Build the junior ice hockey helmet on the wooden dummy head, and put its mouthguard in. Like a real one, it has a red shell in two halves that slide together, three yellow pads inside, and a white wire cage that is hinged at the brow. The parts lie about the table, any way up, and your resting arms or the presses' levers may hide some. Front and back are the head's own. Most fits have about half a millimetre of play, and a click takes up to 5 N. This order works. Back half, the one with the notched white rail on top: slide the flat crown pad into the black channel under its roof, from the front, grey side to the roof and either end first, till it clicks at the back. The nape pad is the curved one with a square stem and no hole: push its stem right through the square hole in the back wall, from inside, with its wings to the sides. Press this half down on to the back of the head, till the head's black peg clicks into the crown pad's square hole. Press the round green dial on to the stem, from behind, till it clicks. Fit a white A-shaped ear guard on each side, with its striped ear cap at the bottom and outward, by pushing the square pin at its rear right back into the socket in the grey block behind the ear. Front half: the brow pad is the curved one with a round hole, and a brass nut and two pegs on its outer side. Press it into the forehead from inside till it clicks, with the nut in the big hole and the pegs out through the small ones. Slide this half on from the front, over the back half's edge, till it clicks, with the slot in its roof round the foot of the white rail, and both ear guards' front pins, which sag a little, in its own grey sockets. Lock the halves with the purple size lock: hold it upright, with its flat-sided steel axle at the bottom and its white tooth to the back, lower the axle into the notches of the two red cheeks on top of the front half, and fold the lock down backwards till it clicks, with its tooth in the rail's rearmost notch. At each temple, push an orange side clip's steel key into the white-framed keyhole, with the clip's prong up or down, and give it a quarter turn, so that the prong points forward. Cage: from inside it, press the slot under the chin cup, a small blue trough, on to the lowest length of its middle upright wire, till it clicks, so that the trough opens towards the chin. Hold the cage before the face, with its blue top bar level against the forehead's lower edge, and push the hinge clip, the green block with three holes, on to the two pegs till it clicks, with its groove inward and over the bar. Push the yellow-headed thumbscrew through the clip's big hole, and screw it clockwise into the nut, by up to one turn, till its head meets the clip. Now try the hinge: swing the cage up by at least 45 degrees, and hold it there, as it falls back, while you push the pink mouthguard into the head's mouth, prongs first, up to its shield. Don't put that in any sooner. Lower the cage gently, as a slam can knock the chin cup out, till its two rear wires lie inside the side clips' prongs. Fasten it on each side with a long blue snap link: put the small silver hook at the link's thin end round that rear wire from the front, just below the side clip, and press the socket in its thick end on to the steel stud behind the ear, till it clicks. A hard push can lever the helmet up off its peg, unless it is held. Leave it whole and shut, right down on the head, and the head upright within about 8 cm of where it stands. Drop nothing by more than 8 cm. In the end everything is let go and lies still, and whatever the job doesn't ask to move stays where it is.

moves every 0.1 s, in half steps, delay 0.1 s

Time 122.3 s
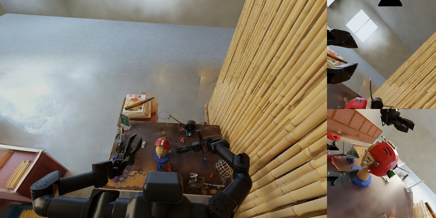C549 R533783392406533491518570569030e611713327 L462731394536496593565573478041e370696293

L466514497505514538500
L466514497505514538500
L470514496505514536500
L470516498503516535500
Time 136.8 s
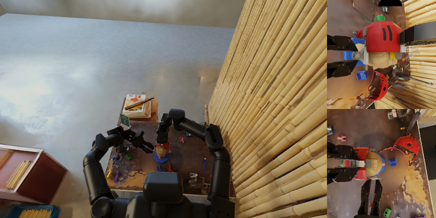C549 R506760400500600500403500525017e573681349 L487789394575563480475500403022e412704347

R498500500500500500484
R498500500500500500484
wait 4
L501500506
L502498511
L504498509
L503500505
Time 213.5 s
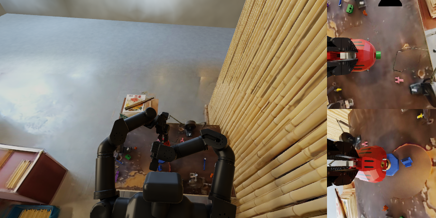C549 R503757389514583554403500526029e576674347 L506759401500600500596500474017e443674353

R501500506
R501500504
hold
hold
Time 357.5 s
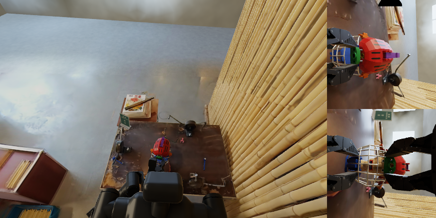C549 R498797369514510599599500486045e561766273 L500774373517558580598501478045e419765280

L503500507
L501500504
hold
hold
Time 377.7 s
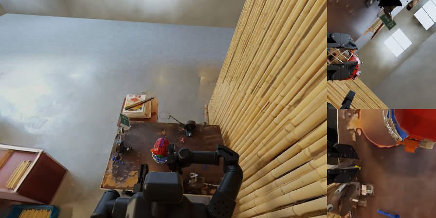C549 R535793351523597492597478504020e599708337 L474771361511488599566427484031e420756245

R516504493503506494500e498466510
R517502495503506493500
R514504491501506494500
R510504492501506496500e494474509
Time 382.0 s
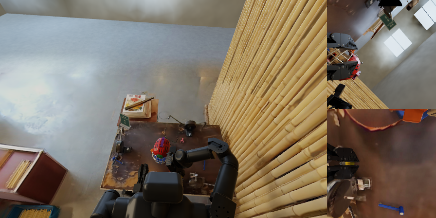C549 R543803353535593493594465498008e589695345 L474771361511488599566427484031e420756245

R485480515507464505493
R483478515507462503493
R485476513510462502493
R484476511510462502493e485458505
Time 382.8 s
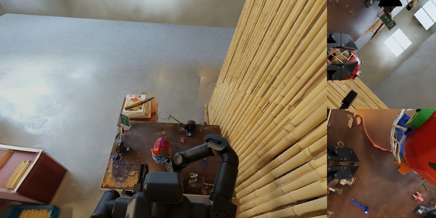C549 R537795359528593522584465541008e586684346 L474771361511488599566427484031e420756245

R483478505511462498493
R481478504511462498493
R481478502511464496493
R479480502513464496493
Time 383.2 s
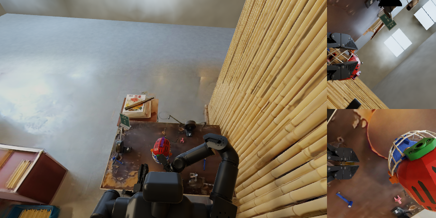C549 R533790360522591536570460559008e584680346 L474771361511488599566427484031e420756245

R479482502513462496493
R480482500511464494493e479478502
R478482500511464494493
R476484499513462494493
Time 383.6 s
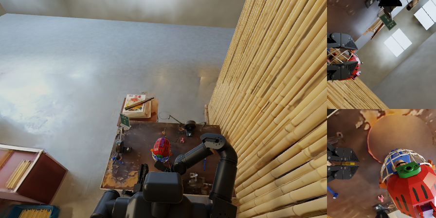C549 R528786361513586549551452571008e580676347 L474771361511488599566427484031e420756245

R476486497514464492493
R472488497514464492493
R470488498514464492493
R470488496512464490493e480508506
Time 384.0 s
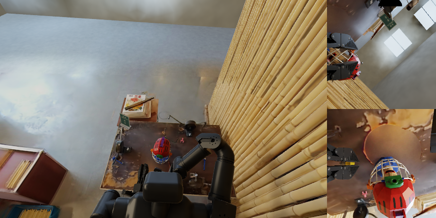C549 R523784361502581559529443577008e575674347 L474771361511488599566427484031e420756245

R466490495512464490493e480514506
R459492492510464492493
R459492490510464492493
R459492492510464490493e481510504
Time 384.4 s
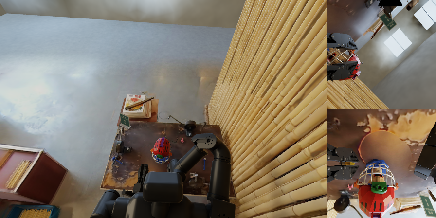C549 R516782360492576565504435576008e571675348 L474771361511488599566427484031e420756245

R463492493508464489493e489518504
R459492490505464493493
R461490490506462491493
R465488491506462491493e504506501
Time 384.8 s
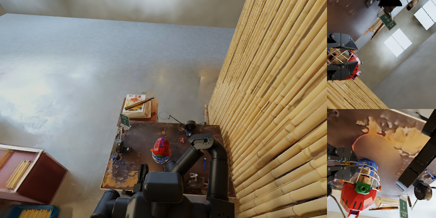C549 R508780358480573565480432570008e568676349 L474771361511488599566427484031e420756245

R469484492505462493493e520512500
R471486490503464494493
R475484491505462495493
R480482496507462495493e534480490
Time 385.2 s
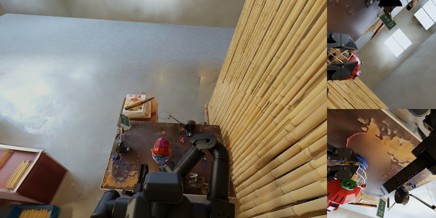C549 R502778357466572560458431559008e570674348 L474771361511488599566427484031e420756245

R488484498505464493493e541474488
R488484498505464495493
R490484500507464497493
R499488506509464498493
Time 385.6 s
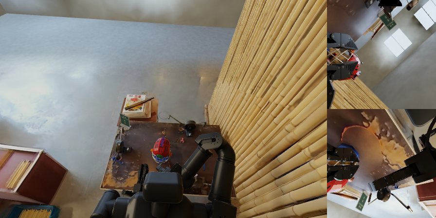C549 R497774355452571551441431542008e575667345 L474771361511488599566427484031e420756245

R500488510509464496493
R505494517511466496493e517456475
R503494525514470501493e521480484
R509502518508482502493
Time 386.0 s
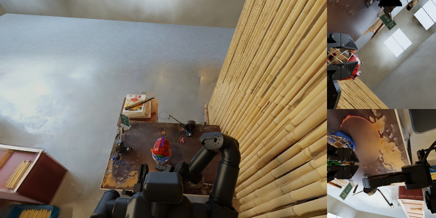C549 R494772356440568541433429519008e577656340 L474771361511488599566427484031e420756245

R509504516502494498493
R505500517
R503498517e527510497
R503498517e531514498
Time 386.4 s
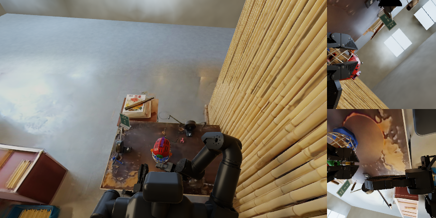C549 R496772360438568539431429514008e578654339 L474771361511488599566427484031e420756245

R502498511
R499498504
hold
hold
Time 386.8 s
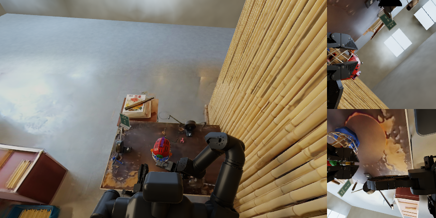C549 R496772361438567540432428514008e582656339 L474771361511488599566427484031e420756245

hold
R501500506500502500493
R502500511502504500493
R501500515
R500498512
R500498510e517506497
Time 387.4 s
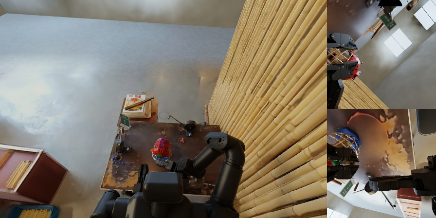C549 R497772363438567541432428515008e582656339 L474771361511488599566427484031e420756245

R502500511e519506498
R502500513
R501498515
R503498515
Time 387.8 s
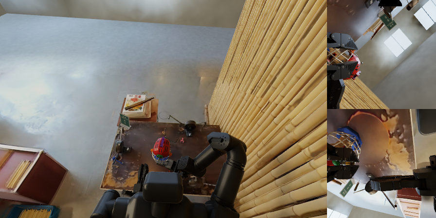C549 R497772365438567541432428515008e584657339 L474771361511488599566427484031e420756245

R504498511
R504500509
R502500509
R502500509
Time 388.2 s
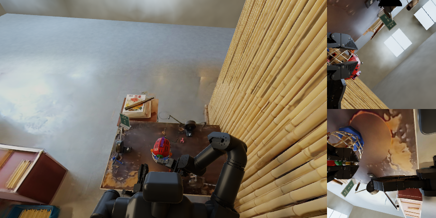C549 R497772367438567541432428515008e585657338 L474771361511488599566427484031e420756245

R502498509e511504498
R502498509e511504498
R502498509
R502498509
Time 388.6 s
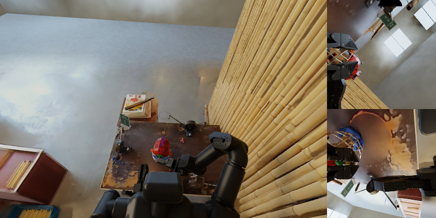C549 R497772367438567540432428515008e586657338 L474771361511488599566427484031e420756245

R500500500
R500500500500500500493
hold
hold
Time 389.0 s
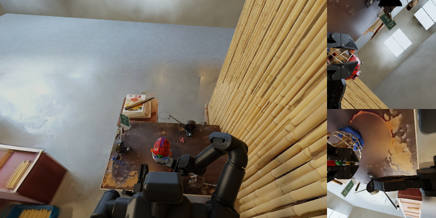C549 R497772367438567541432428515008e586658338 L474771361511488599566427484031e420756245

hold
hold
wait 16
R502498500
R502498502
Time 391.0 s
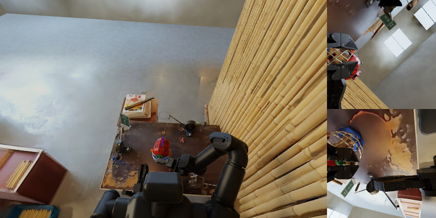C549 R497772367438567540432428515008e586657338 L474771361511488599566427484031e420756245

R501500504
R501500506
R503500507
R502500509
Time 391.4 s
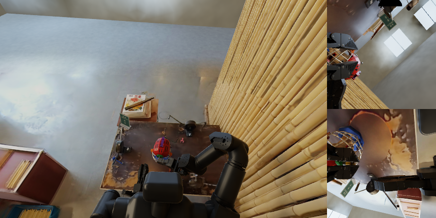C549 R497772367438567540432428515008e586657338 L474771361511488599566427484031e420756245

R502500509
R502498509
R503498505
R501500504
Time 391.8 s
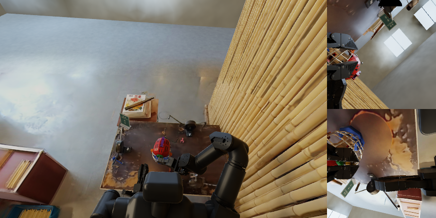C549 R498772368438567540432428515008e586657338 L474771361511488599566427484031e420756245

R501500504
R501500504
R500500500
hold
R498500498
hold
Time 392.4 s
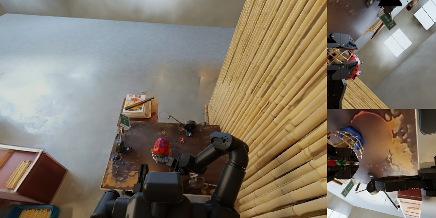C549 R498772368438567540432428515008e586657338 L474771361511488599566427484031e420756245

hold
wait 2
R498500500500500500514
R498500498500498500508
R498500498500498500506
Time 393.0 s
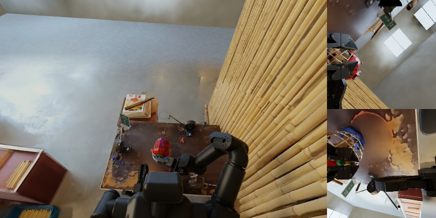C549 R498772368438567541432428515012e586657338 L474771361511488599566427484031e420756245

R499500496
R505494493
R512488488
R519480485
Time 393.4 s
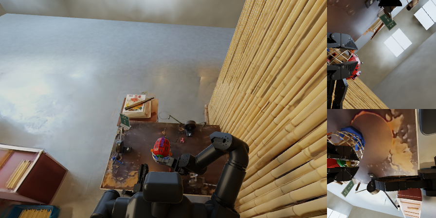C549 R498771367438567540432428514015e587656337 L474771361511488599566427484031e420756245

R521476484
R532464480
R542454474
R530468483e539476459
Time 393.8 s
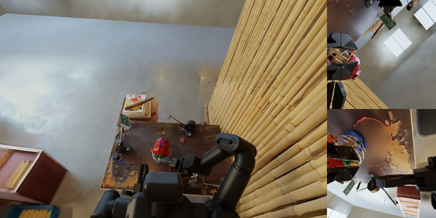C549 R504766364438567540432428514015e591651331 L474771361511488599566427484031e420756245

R521466508501502494537e528476463 L512500500
R519456526502504490537 L522500500500500502500
R527456550509506485528 L532502502
R535468562512506480511 L535504501502498502500
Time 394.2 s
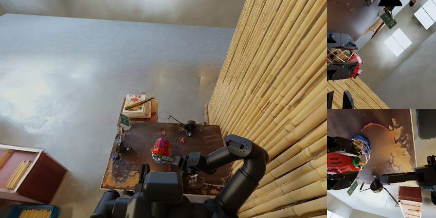C549 R509759366442570542428432515045e596644323 L477771361511488599567427484031e423757245

R535478560509504477500 L536502501
R535492560509504477500e491488494 L536504503500498502500
R537504562510506478500e488500508 L540502504e524514515
R536512558508506479500 L540504504500500502500e521514520
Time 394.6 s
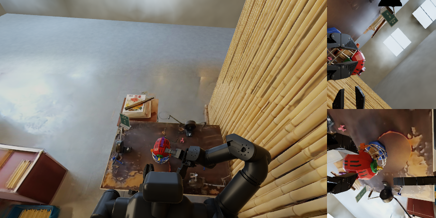C549 R517756378456575549419443514052e593639320 L484771361510488599568429484031e429759245

R534520556509506477500 L540500506
R536524558509506477500 L537500507500498502500
R536530554507504477500e473516532 L537500509
R522520533505502487500e492516521 L521502506e503512527
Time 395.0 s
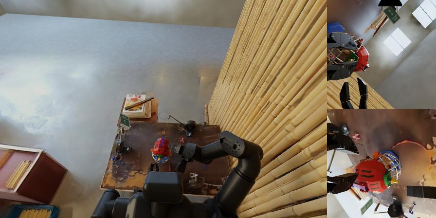C549 R525760390471578556411456515052e587639324 L492771362510488599569430485031e434762248

R519524530504504489500 L515502505e492514533
R526534542506504481500 L523496507504502503500
R533540549507504477500 L527496509
R521526529503502486500e499528524 L515500507
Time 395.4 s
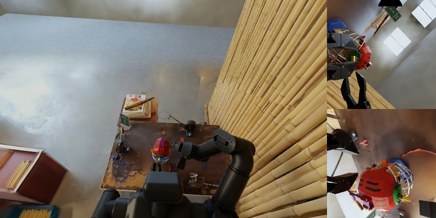C549 R530765399482578560407466516052e583643330 L495772364509487599570430484031e435764253

R521530529502502488500e509538526 L511500506e495508527
R525538539505506487500 L513500507e492510533
R530548547506506481500 L517494509
R517534526502502488500 L511496504
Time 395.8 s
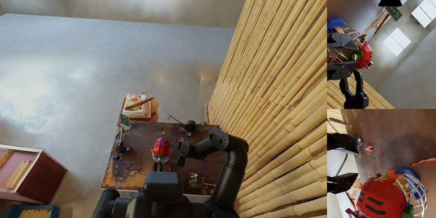C549 R536771407492577563405476518052e581649335 L498772365509488599570430485031e435765257

R520536524502502488500e508544524 L507500505
R526546534505504485500e506558530 L507500505e495506526
R527560538505506485500 L509498508e492508529
R514540521502502490500 L507496505
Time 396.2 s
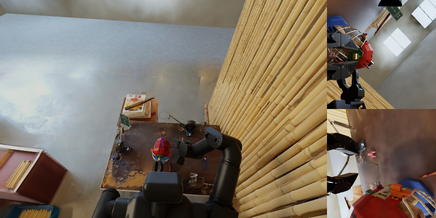C549 R541778414502575566403485520052e579658341 L499772366509488599570430485031e436766259

R517540520502502490500e502548519 L504498501
R523550529505502487500e504564523
R523564529502504488500 Le490504518
R513546517502502492500 Le490504522
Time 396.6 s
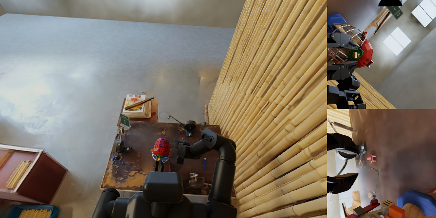C549 R544787420509572568403492521052e577668345 L499771367509488599570430485031e435766261

R510536512502502492500 L504496501
R510536510501502494500e513546509
R509536508501500494500e521548506
R509534504
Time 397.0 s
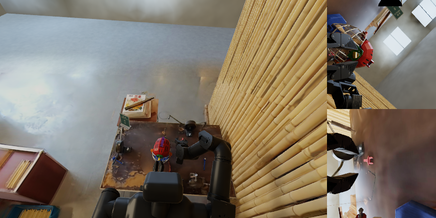C549 R546794423513570570403497522052e575676348 L500771367510487599570430484031e434767263

R504526503498502498500 Le490504522
R503518505 Le489504524
R500516502e512526500
R502516502500500498500e518528500
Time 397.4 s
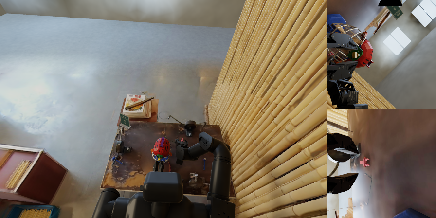C549 R547798425515570570403498523052e576681348 L500771367510487599570430484031e433767266

R506518501
R504518501500500498500
R502510502
R500506500 Le493502517
